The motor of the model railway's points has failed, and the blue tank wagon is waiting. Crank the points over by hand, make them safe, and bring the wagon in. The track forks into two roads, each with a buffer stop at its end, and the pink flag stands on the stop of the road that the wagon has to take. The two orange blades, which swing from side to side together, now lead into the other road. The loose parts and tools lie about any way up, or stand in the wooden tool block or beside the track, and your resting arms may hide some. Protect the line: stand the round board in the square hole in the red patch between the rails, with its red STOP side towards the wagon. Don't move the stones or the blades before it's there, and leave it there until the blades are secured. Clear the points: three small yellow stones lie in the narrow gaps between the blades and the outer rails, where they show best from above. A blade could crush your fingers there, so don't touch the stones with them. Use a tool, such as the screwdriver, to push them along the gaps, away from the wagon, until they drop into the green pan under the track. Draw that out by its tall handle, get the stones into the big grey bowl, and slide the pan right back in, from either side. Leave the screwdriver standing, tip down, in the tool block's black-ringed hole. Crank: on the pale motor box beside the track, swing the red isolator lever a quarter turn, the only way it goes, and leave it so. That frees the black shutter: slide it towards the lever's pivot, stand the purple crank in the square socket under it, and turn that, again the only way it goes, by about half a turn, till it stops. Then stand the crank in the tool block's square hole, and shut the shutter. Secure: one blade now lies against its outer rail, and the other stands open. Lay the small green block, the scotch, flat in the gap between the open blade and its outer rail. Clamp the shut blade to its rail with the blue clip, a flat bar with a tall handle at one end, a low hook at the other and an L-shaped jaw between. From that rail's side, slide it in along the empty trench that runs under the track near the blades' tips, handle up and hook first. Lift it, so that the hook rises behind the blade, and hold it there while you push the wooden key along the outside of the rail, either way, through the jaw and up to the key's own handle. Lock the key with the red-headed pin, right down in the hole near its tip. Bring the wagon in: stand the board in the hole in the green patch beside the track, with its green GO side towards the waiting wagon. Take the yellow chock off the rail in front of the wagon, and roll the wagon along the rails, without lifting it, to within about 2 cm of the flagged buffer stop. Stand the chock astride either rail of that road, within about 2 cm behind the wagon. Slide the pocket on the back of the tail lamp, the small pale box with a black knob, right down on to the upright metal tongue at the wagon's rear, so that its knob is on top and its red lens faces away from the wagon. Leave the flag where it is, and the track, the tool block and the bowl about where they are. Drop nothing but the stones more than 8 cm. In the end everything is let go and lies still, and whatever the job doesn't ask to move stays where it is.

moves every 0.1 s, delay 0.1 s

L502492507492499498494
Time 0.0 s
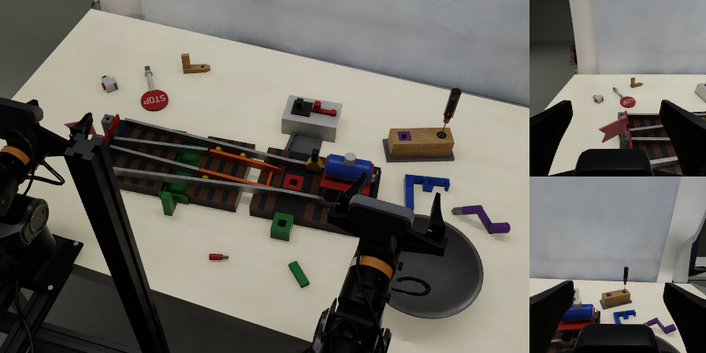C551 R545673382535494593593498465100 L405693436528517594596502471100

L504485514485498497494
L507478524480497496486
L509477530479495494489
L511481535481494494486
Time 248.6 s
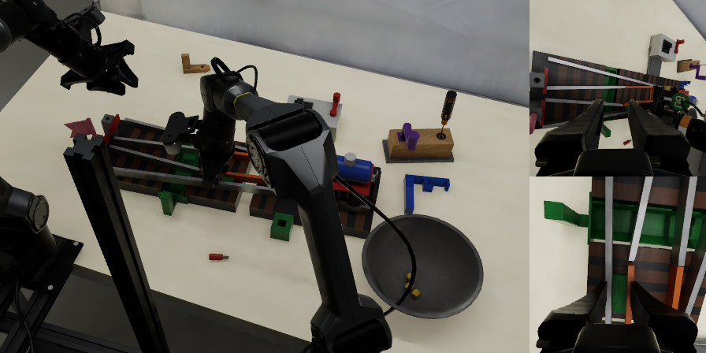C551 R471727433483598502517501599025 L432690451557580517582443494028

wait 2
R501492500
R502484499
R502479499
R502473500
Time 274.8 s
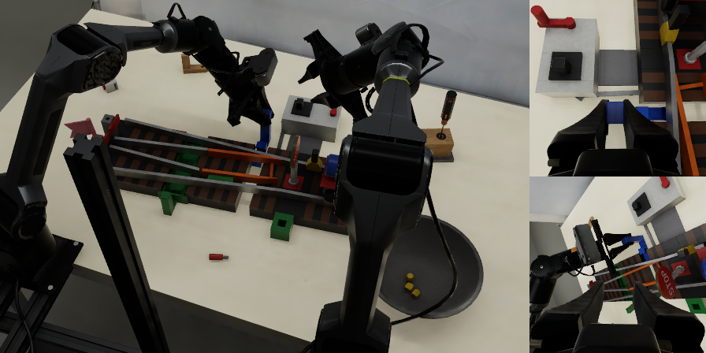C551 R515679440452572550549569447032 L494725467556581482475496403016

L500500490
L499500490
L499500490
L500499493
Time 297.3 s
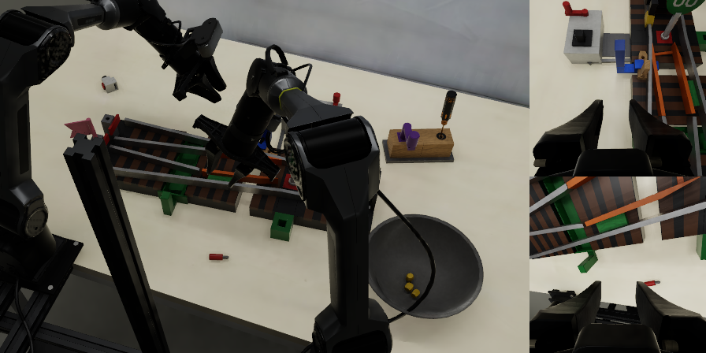C551 R477710415463593497582531452038 L470710472560578485478499403030

R492509471506475494500
R494509474506475494500
R495510476506475494500
R497510481506475494500
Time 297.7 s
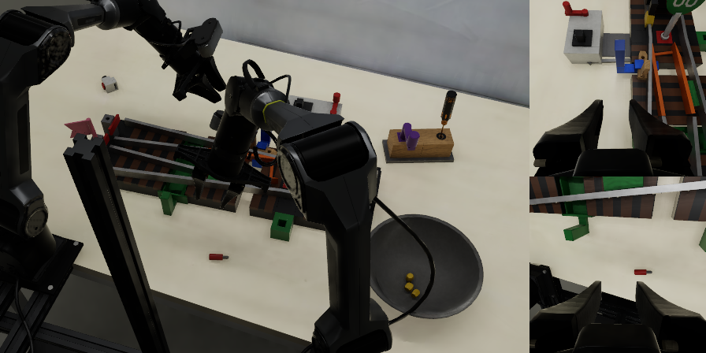C551 R473712404469595492593528478038 L470710472560578485478499403030

R498510484506475494500
R500510488505474494496
R501511490505474494500
R502511492505474494500
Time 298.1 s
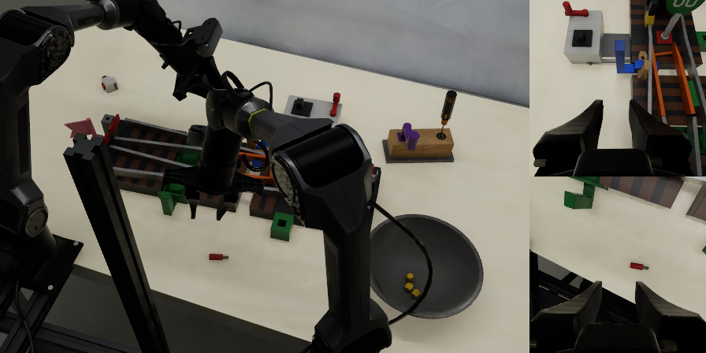C551 R471714398477597490597524509035 L470710472560578485478499403030

R503512494505474494500
R504512494504474493500
R504513494503474493500
R505513494503474492500
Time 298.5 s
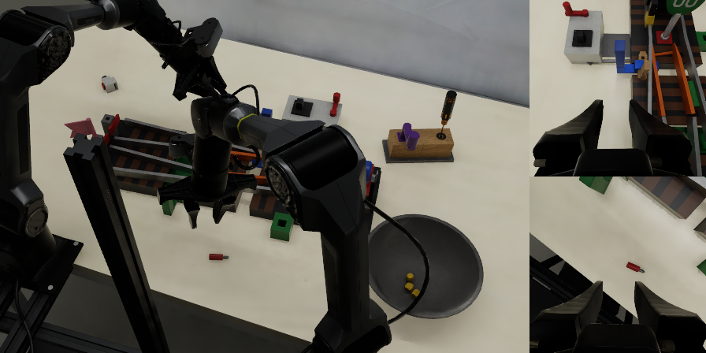C551 R471715396484598489591519537035 L470710472560578485478499403030

R505512495503474493500
R505511496504474493500
R505510496504474493500
R504509496504474493500
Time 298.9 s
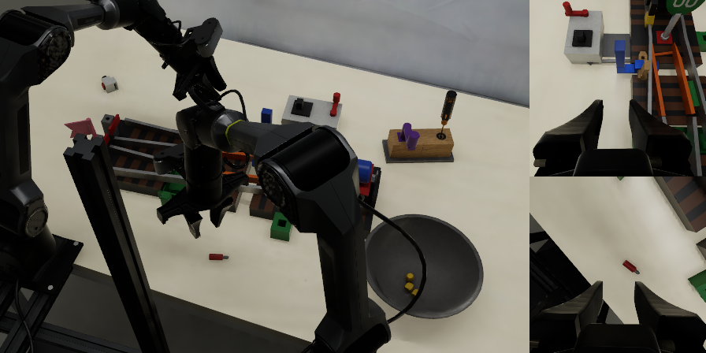C551 R471717395491599490580513558035 L470710472560578485478499403030

R504508497504474493500
R504506498504474493500
R504505498505474493500
R503506498505474492500
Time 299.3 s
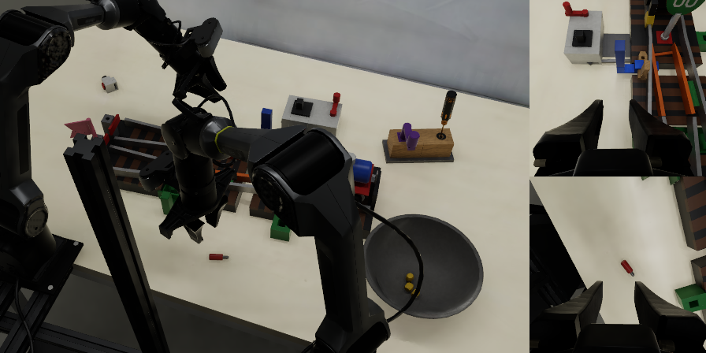C551 R470717393499600495559505581035 L470710472560578485478499403030

R503506499504474492500
R503508500504474492500
R503511500503474492500
R504517501501474490500
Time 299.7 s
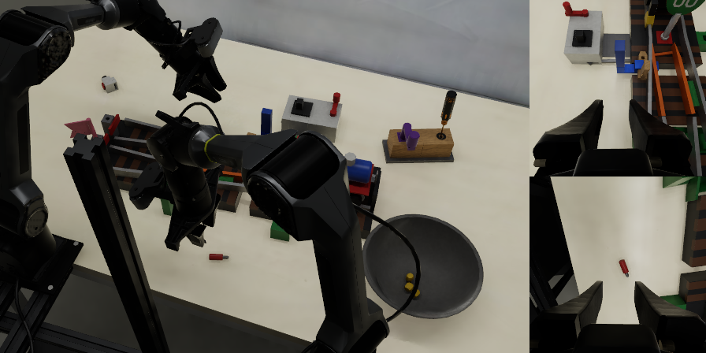C551 R470718392506600499538499592035 L470710472560578485478499403030

R504523502500474489500
R505526504498480490500
R504525506498486492500
R503522506498491494500
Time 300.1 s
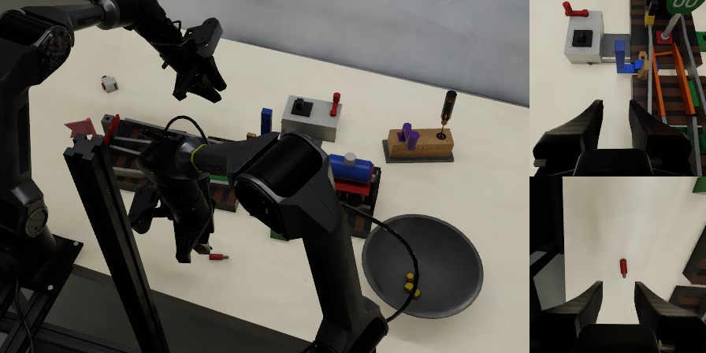C551 R471724392517599499513499599035 L470710472560578485478499403030

R502518507499493495500
R500514507499494496500
R500513507500495497500
R500513507500495497500
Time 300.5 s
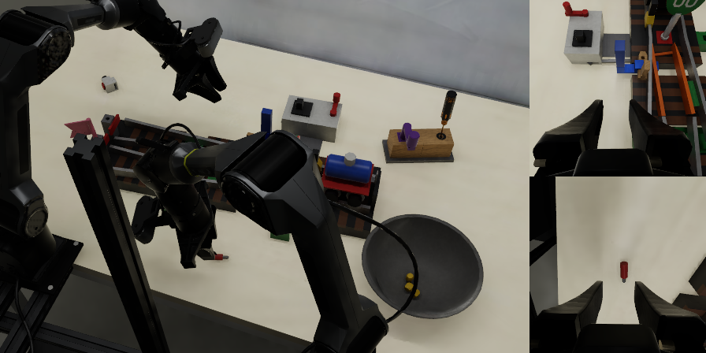C551 R472728392521598497509501600035 L470710472560578485478499403030

R500513507500495497500
R500513507500495498500
R500510506500496498500
R500507505500497499500
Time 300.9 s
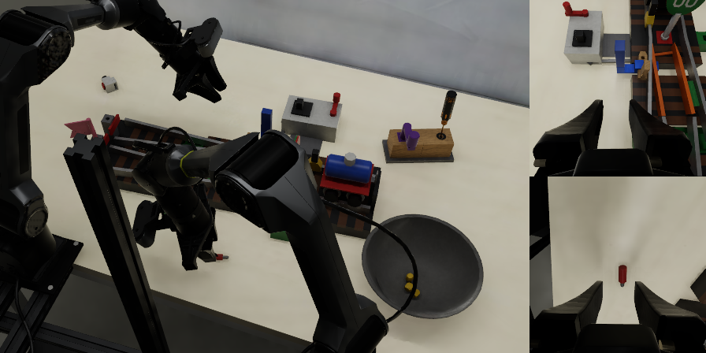C551 R472731393524597497507502600035 L470710472560578485478499403030

R499505505501497500500
R500504505501497500500
R500504504
R500504504
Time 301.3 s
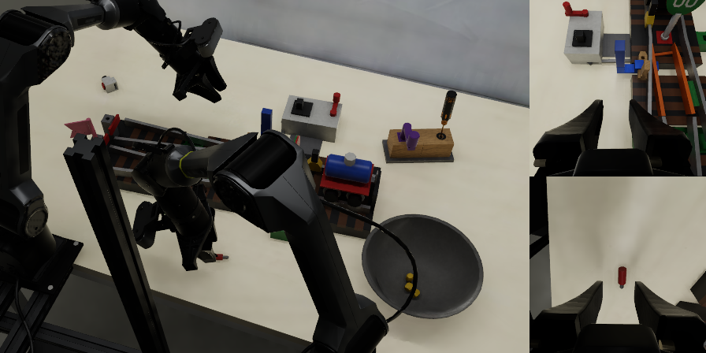C551 R472731393523597497505502600035 L470710472560578485478499403030

R500504503
R500503502
R500502501
hold
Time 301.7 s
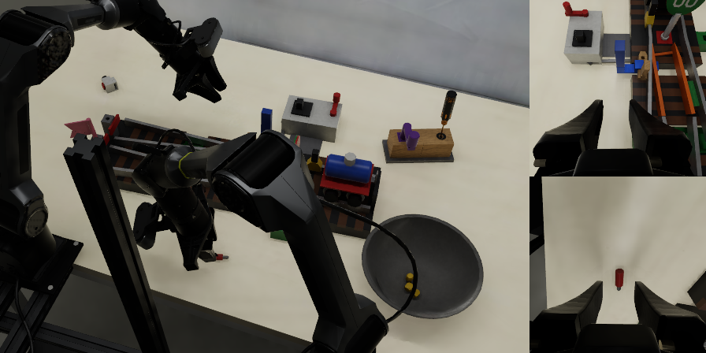C551 R472732394524597498504501600035 L470710472560578485478499403030

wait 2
R501506500500500498500
R501510500500500496500
R501512500500501496500
R500507500500501497500
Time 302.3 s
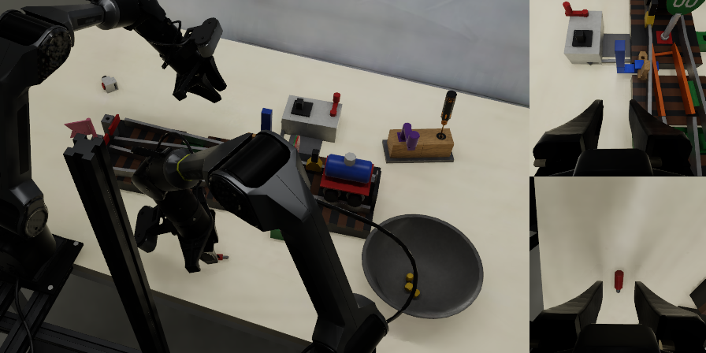C551 R473735394527596498503502600035 L470710472560578485478499403030

R500506500
R500506501501501498500
R500507501501502497500
R499505501
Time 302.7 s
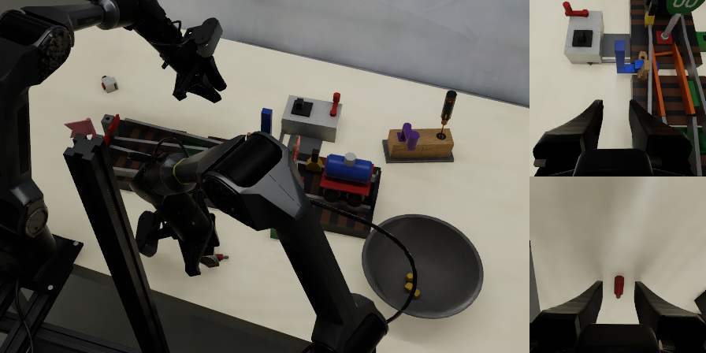C551 R473738394530595497503502600035 L470710472560578485478499403030

R499505500500501498500
R500504499
R500503499500501498488
R501501499500501499488
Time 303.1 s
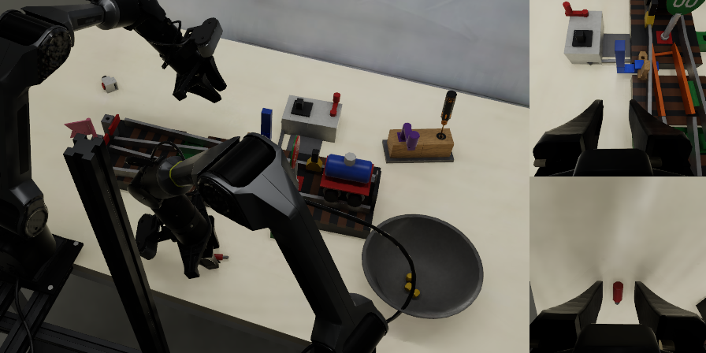C551 R472739394531595498503502600032 L470710472560578485478499403030

R501501500500502499494
hold
hold
hold
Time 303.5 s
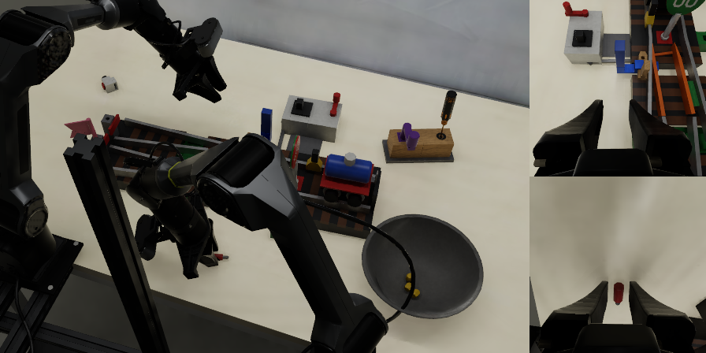C551 R472739394531595498503502600023 L470710472560578485478499403030

R501501499500501499494
R501501499500501499494
hold
hold
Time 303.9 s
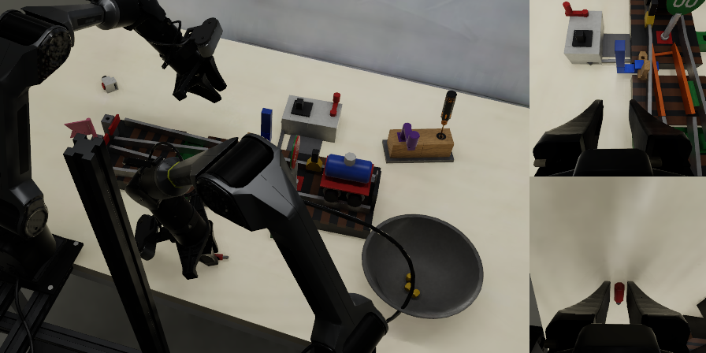C551 R472739394532595497504501600018 L470710472560578485478499403030

hold
hold
R501501500500499500483
R501501500500499500483
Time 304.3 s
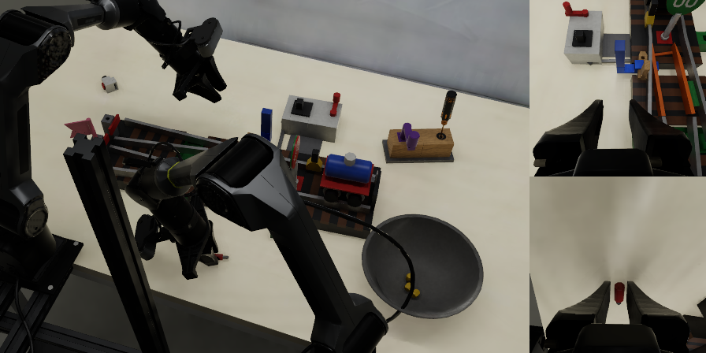C551 R472739394532595497504501600014 L470710472560578485478499403030

R500501500500500500492
R500501500500500500492
R501501500500500500492
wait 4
R501494500
R501487500
R492477502503501507492
R483468504507502513492
R479468509509505518492
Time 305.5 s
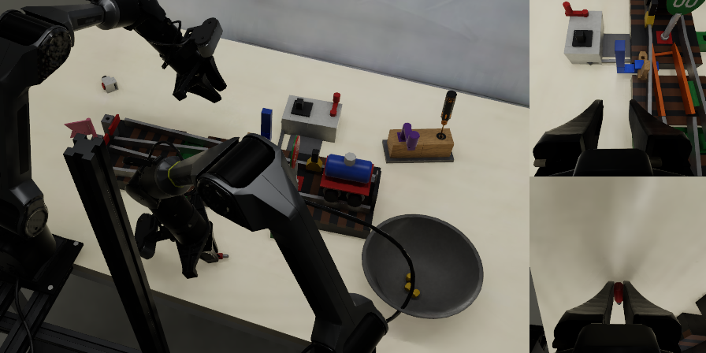C551 R472737394530595499504500600010 L470710472560578485478499403030

R477474512510509522492
R483482517510513522492
R487487521510516521492
R493490526510517520492
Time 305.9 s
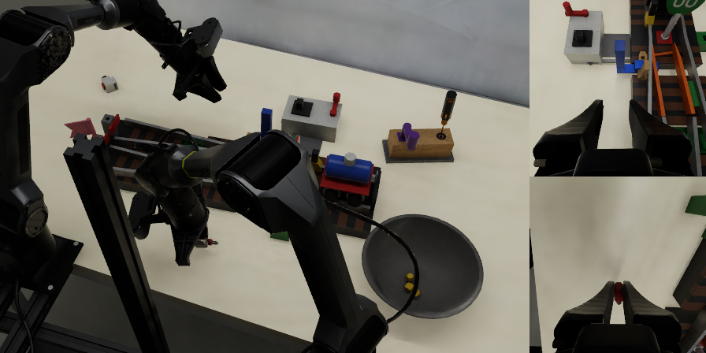C551 R467731400509599509515490598010 L470710472560578485478499403030

R497491528510518519492
R499491528510518519492
R500490528510518520492
R500489526510517521492
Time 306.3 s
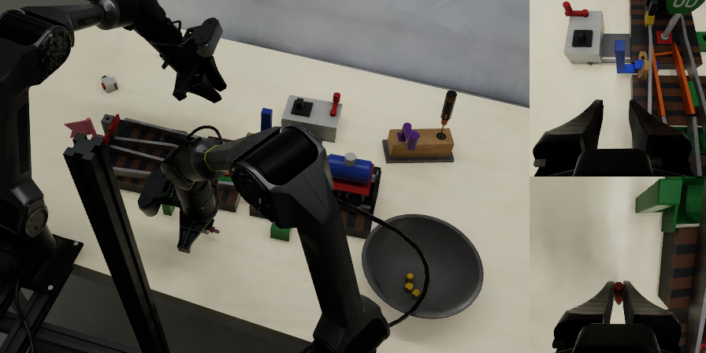C551 R469732407496598517533485593010 L470710472560578485478499403030

R501489525510516522492
R502488522510515522492
R503488520510515522492
R503487515512515521492
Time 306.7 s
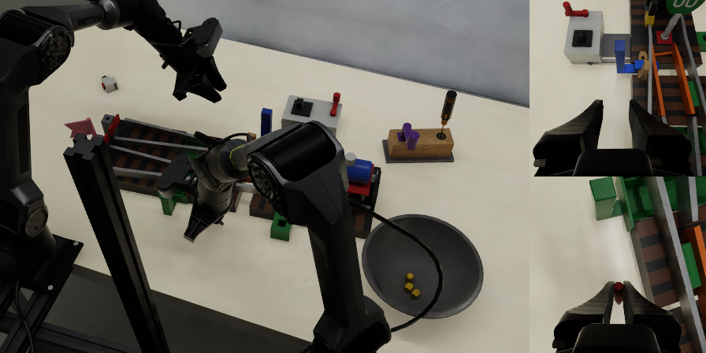C551 R472733414479593529555487583010 L470710472560578485478499403030

R502486511513515520492
R498484506515516518492
R495483504516517516492
R495481503516520513492
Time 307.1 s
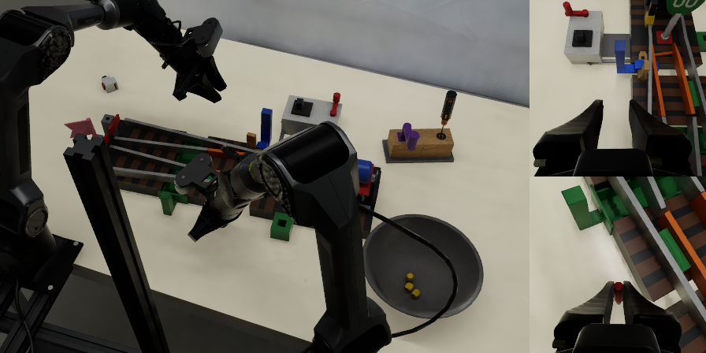C551 R473733414469584545570489570010 L470710472560578485478499403030

R495479501516521510492
R499479502515523507492
R502479503514523506492
R505478506513524506492
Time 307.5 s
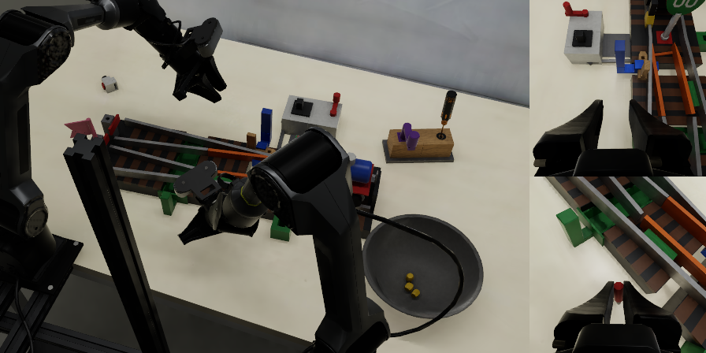C551 R472731413474575561584486553010 L470710472560578485478499403030

R507478507513524506492
R508478509512524506492
R509479511512524506492
R510478516512524507492
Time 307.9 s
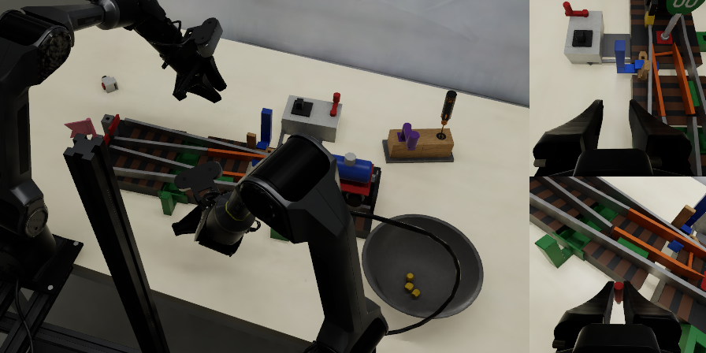C551 R475726415489565575595483528010 L470710472560578485478499403030

R509476520512523508492
R510475525512523509492
R511475529513523509492
R512474534513521510492
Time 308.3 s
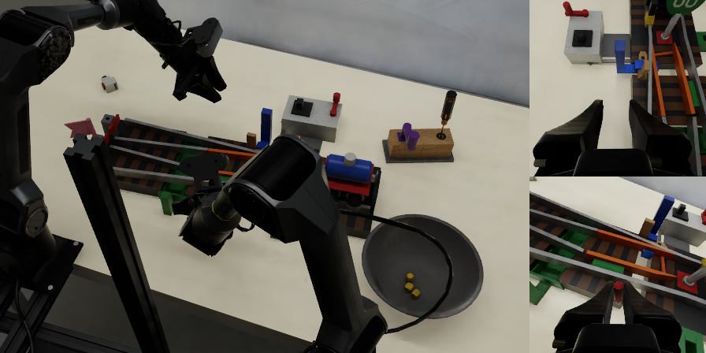C551 R478721421505554584599486502010 L470710472560578485478499403030

R513473537513520510492
R510477530510515509492
R512478530510514508492
R515478532511514508492
